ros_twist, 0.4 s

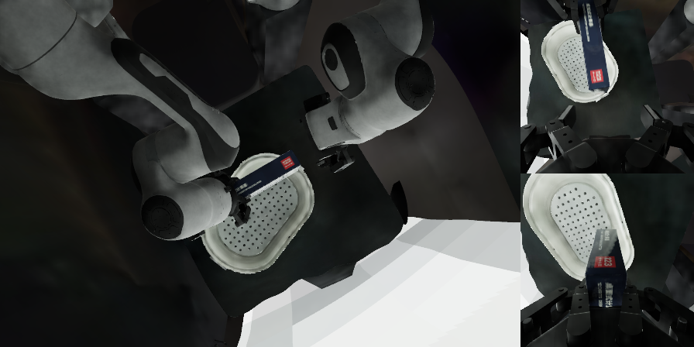R 451 -78 216, 2 34 -94, -100 -6 -4, 31. L 430 99 296, -3 -34 -94, -100 10 -1, 85. Camera 485 -47 1252, -5 2 -100, 45 89 0

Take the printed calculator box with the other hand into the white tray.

right_twist: {linear: {x: 0.127, y: -0.052, z: -0.041}, angular: {x: 0.00, y: 0.01, z: 0.58}}
right_gripper: {position: 0.000}
left_twist: {linear: {x: 0.000, y: 0.001, z: -0.002}, angular: {x: 0.00, y: 0.00, z: 0.00}}
left_gripper: {position: 0.085}
